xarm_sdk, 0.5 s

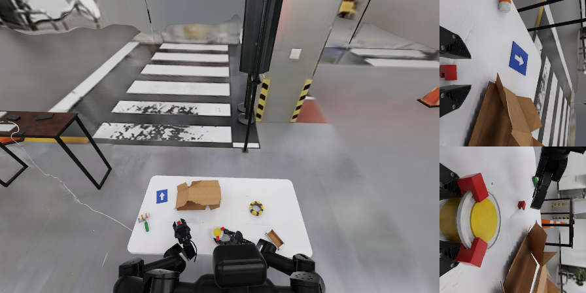R 383 66 19, 40 86 -31, 91 -42 1, 58. L 437 326 62, 78 46 -42, 51 -86 0, 39. Camera -52 58 1299, 70 1 -71, 3 -100 2
right.set_servo_cartesian([383.1, 65.7, 19.0, 178.4, -72.0, 66.7])
right.set_gripper_position(454)
left.set_servo_cartesian([437.5, 326.2, 61.7, 179.6, -64.9, 30.7])
left.set_gripper_position(305)

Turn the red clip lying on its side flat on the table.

right.set_servo_cartesian([382.9, 65.9, 19.1, 178.5, -72.1, 66.7])
right.set_gripper_position(352)
left.set_servo_cartesian([439.6, 329.6, 60.6, 192.8, -54.1, 3.7])
left.set_gripper_position(312)
